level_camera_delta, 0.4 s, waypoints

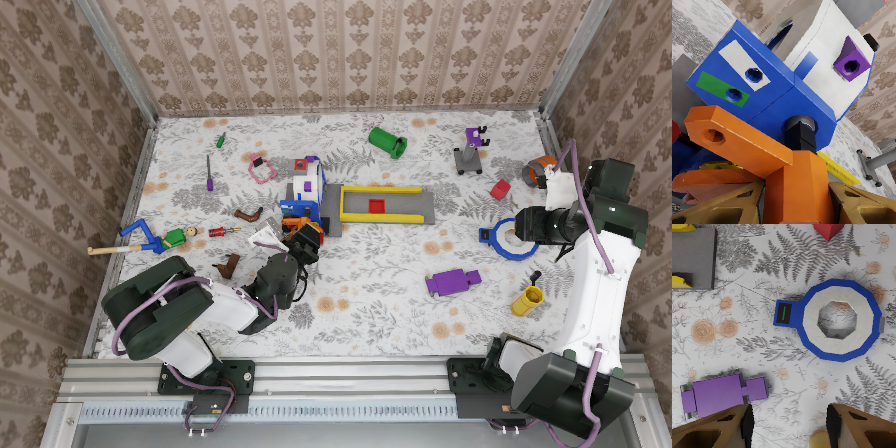R 357 729 397, -9 87 48, 100 10 0, 34. L -97 831 454, 23 17 96, 68 -74 -3, 26. Camera 948, -3 87 49, 100 3 0

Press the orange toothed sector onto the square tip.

R500500500500500500501 L504501502499501501474
